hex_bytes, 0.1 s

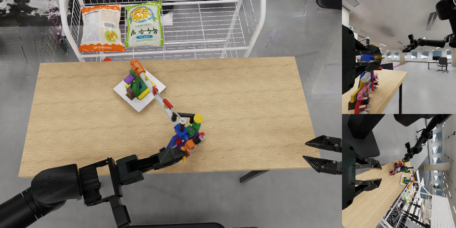R 337 613 157, -80 50 33, 37 -1 93, 30. L 30 671 162, 95 -2 31, 2 100 -1, 8. Camera 846, 0 92 38, 100 0 0

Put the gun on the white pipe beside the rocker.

800800800800800800ACC7EF807800800800800FFF
